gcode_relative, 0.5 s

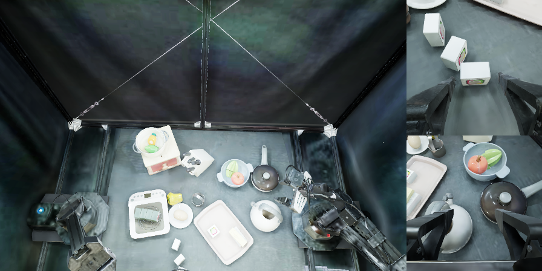R 99 -297 137, 26 66 -70, 91 -42 -6, 59. L -200 63 27, 74 -29 -61, -34 -94 2, 56. Camera -222 1 1247, 44 0 -90, 2 -100 2

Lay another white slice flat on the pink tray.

T2 G91 G1 X0.9 Y0.2 Z0.3 A0.0 B0.0 C0.0 S55.9
